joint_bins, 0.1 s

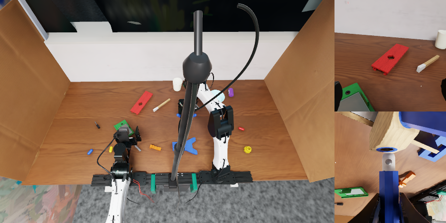R joints 20 119 109 -86 -27 80, 334 -56 157, -23 41 -88, -88 -48 1, 17. L joints -3 0 1 -7 1 -8, 242 240 172, 99 -4 -10, -3 -99 13, 91. Camera -184 42 995, 55 -2 -84, -2 -100 1

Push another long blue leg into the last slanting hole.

128 128 128 128 128 127 6 128 128 128 128 128 128 255
